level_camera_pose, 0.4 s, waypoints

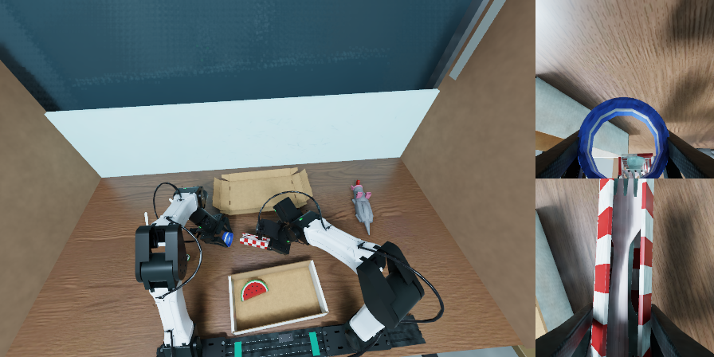R -5 770 340, -49 86 11, 24 1 97, 36. L -170 783 368, 55 81 -18, 25 4 97, 52. Camera 872, -2 76 65, 100 2 0
R499692335451586511524501597036 L458696342555581482525504597052

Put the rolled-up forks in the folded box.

R498694334451587508522503597000 L463695341556581483523505597011
